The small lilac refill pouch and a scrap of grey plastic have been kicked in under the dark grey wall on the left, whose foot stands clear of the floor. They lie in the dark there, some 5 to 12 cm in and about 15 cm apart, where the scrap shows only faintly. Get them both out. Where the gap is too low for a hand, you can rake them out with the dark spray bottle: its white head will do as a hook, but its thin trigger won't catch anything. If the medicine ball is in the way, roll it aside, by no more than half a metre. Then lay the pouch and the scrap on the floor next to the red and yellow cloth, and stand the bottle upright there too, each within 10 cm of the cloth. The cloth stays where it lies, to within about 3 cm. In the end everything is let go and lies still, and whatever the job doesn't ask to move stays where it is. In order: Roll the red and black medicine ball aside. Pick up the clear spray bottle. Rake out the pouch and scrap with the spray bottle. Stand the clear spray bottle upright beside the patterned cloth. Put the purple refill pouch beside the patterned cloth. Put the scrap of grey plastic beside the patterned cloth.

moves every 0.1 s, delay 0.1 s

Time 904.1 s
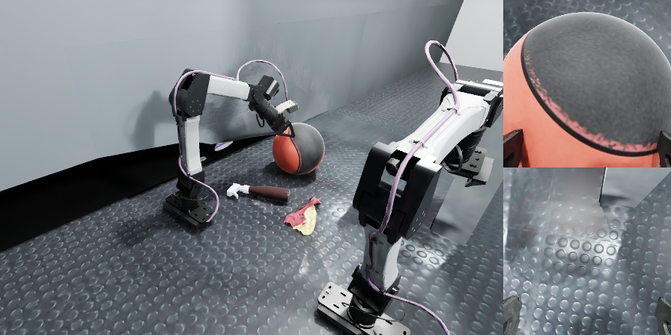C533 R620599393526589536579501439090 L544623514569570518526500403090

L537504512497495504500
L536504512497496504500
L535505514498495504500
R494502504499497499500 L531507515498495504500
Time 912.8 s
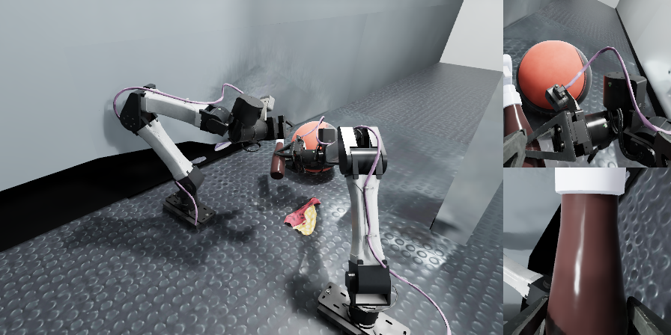C533 R529634481406515532524594526050 L529598461572522566568458440085

R532403516503514534490 L489513507500479488500
R534407514502515535490 L494510515501485492500
R529425511502514529490 L498507516501491496500
R523444508502512524490 L500507515501495499500
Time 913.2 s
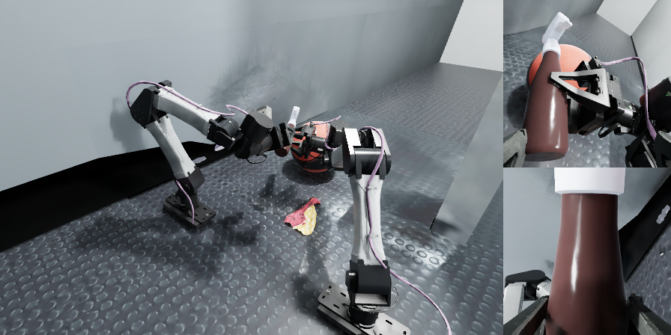C533 R537613486412488545496598519050 L528602461561515578571447454085

R515460505503508516490 L499507510502497502500
R512470504505507510490 L498508505503499504500
R509476503506506506490 L498510501503501505500
R508479503506505504490 L497511501503501506500
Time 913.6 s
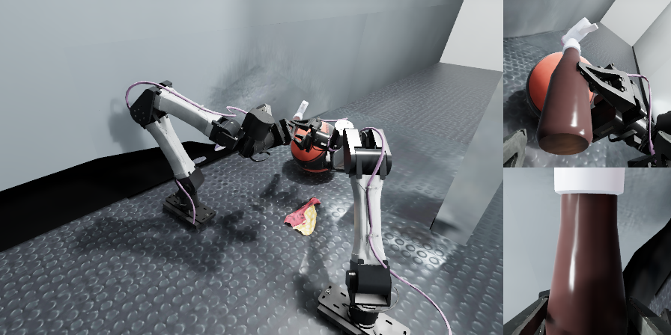C533 R539608487415480548487598516050 L529601464559513580570443457085

R508481503507505503490 L497511501503501506500
R507481503507505503490 L497511501503500507500
R507482503507505502490 L497509501502500506500
R506486502505504501490 L498506501501500504500
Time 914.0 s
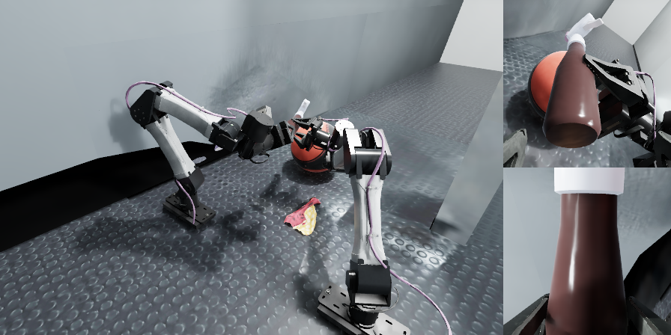C533 R540606487416478550485597518050 L528602464559513580571446456085

R504489502504502500490 L498505501501500503500
R502491501503501500490 L499503501
R500492500 L499502500
R499494499
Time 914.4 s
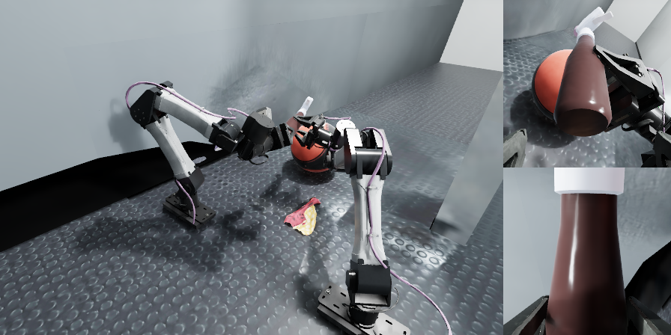C533 R541604488418475551484596521050 L528603464559514580573448455085

R499497499
R499498499
R499498499
R499498499
R499498499
R499498499
R499498499
R499499499
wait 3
L504498502497502495500
L508497505495504491500
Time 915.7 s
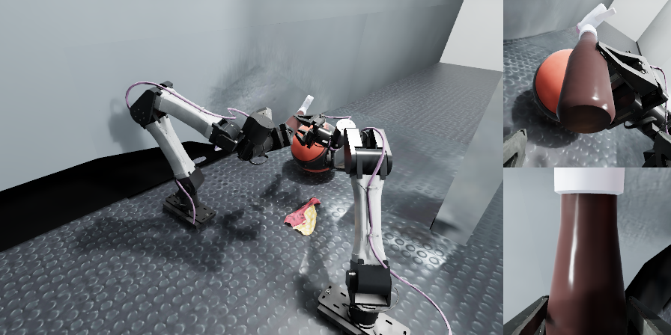C533 R541603488418475551484596522050 L528604464559514580573449455085

L512498512494505489500
L515499518494506489500
L518500520496505492500
L520500519498505495500
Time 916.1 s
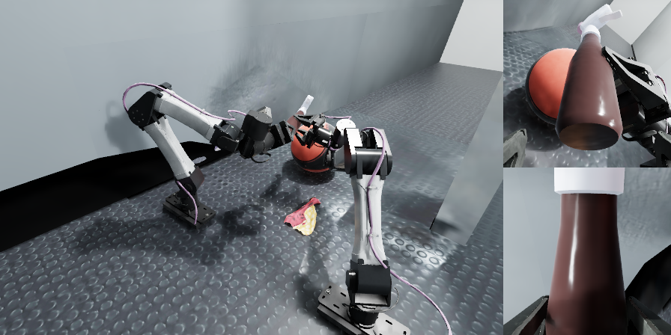C533 R541603488418475551484596522050 L530605470561513578568439458085

L520501515500504498500
L518504513501503500500
L514502509501503500460
L510500507501502499460
